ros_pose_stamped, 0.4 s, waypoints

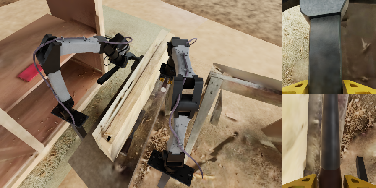R 343 -126 169, 4 17 -98, 17 -97 -16, 23. L 383 176 136, 52 3 -86, -3 -100 -5, 27. Camera -253 -283 831, 55 28 -79, 46 -89 0
right_pose: {position: {x: 0.3434, y: -0.1259, z: 0.1694}, orientation: {x: -0.993, y: -0.084, z: -0.028, w: 0.082}}
right_gripper: {position: 0.0230}
left_pose: {position: {x: 0.3830, y: 0.1761, z: 0.1361}, orientation: {x: -0.963, y: 0.019, z: -0.267, w: 0.020}}
left_gripper: {position: 0.0266}

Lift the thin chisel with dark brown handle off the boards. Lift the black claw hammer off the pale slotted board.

right_pose: {position: {x: 0.3363, y: -0.1293, z: 0.2255}, orientation: {x: -0.991, y: -0.086, z: -0.050, w: 0.093}}
right_gripper: {position: 0.0000}
left_pose: {position: {x: 0.3917, y: 0.1778, z: 0.2097}, orientation: {x: -0.950, y: 0.007, z: -0.313, w: 0.009}}
left_gripper: {position: 0.0000}
